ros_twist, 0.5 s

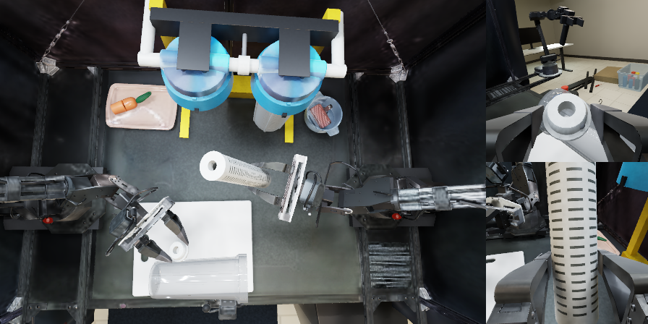R 46 -55 248, 27 96 -7, 96 -26 11, 48. L -124 123 199, -70 -72 -5, -71 70 -11, 50. Camera -7 0 856, 14 -5 -99, -1 -100 5

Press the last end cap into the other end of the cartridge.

right_twist: {linear: {x: 0.000, y: 0.000, z: 0.000}, angular: {x: 0.00, y: 0.00, z: 0.00}}
right_gripper: {position: 0.030}
left_twist: {linear: {x: 0.106, y: -0.039, z: -0.011}, angular: {x: 0.01, y: 0.09, z: 0.42}}
left_gripper: {position: 0.033}
